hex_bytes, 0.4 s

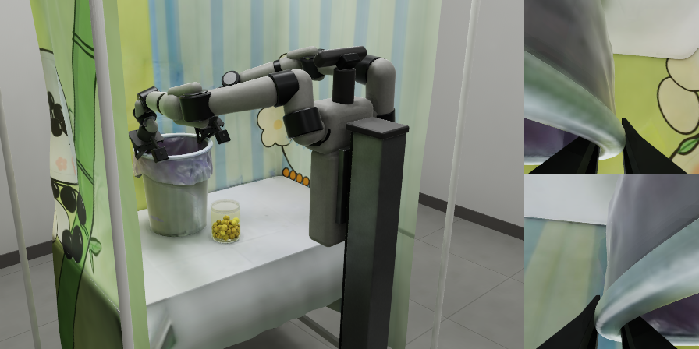R -215 581 1947, -34 87 36, -73 0 -68, 16. L -397 583 1778, -35 85 39, -74 1 -67, 17. Camera 870, 0 34 94, 100 0 0

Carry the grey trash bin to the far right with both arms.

6827335417D28227C8FFF66D72B5447E981A7DBFFF
